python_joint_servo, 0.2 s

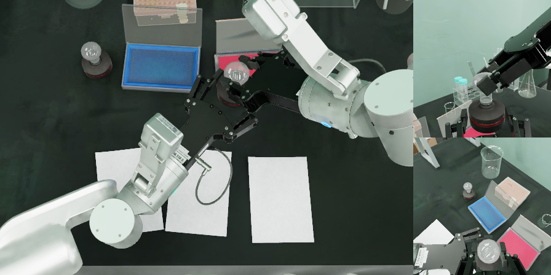R joints 62 54 -63 -118 86 50 -14, 441 -27 237, 47 60 -64, 79 -61 1, 34. L joints -25 38 71 -104 -34 -13 23, 442 -23 171, 79 -61 2, -61 -79 6, 61. Camera 150 8 859, 31 1 -95, 4 -100 1
right.servo_j([1.087, 0.940, -1.108, -2.068, 1.493, 0.864, -0.242])
right.gripper.move(0.034)
left.servo_j([-0.438, 0.657, 1.237, -1.817, -0.587, -0.223, 0.407])
left.gripper.move(0.061)

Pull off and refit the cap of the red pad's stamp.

right.gripper.move(0.000)
left.servo_j([-0.437, 0.655, 1.239, -1.812, -0.583, -0.224, 0.408])
left.gripper.move(0.066)
